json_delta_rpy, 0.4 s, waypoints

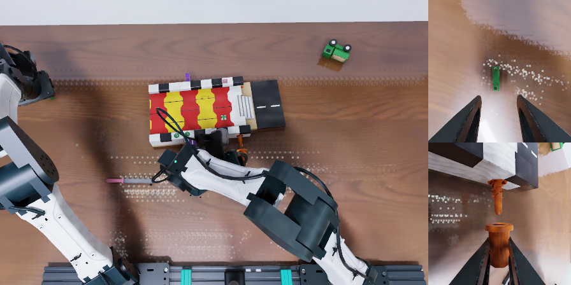R 292 -24 44, 49 -59 -64, 6 -71 70, 19. L 492 531 66, 47 18 -87, 34 -94 -1, 41. Camera 54 30 794, 35 2 -93, 0 -100 -2

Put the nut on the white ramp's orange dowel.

{"right": {"position": {"x": 17.4, "y": 2.7, "z": 0.0}, "rotation": {"roll": 0.2, "pitch": -0.3, "yaw": 0.2}, "grip": 0.00}, "left": {"grip": 0.46}}
